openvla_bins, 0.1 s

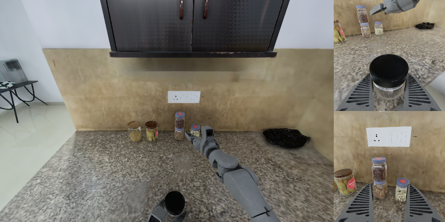R 162 123 805, -16 -24 96, 99 -9 14, 93. L 31 411 571, 44 6 89, 86 25 -44, 90. Base. Camera 675, 0 -87 -50

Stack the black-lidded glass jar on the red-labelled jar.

128 129 128 128 128 128 202 127 123 127 127 127 128 171 128 128 128
